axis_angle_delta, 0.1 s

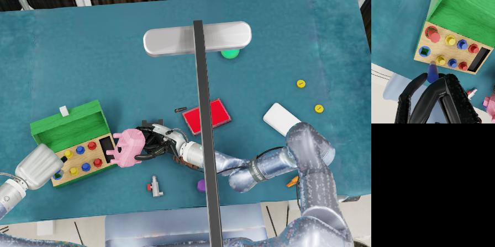R 328 134 141, -25 92 32, 87 35 -34, 60, tips -12 87 129, -24 135 147, -25 78 85, -39 80 71, -56 81 63. L 303 358 114, -1 -22 -97, 60 -78 17, 17, tips 29 95 117, 53 114 139, 40 78 77, 54 79 64, 69 81 54. Camera -60 29 1331, 35 -3 -94, -9 -100 0

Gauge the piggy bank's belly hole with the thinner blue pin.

right position: 0.0 0.0 0.0; rotation: -0.20 0.98 -0.06 0.1; gripper: 1.4; thumb: 0.0 0.0 0.0; index: 0.0 0.0 0.0
left position: 0.2 0.6 -0.5; rotation: 1.00 0.03 0.01 3.0; gripper: 0.0; thumb: 0.0 0.0 0.0; index: 0.0 0.0 0.0; middle: 0.0 0.0 0.0
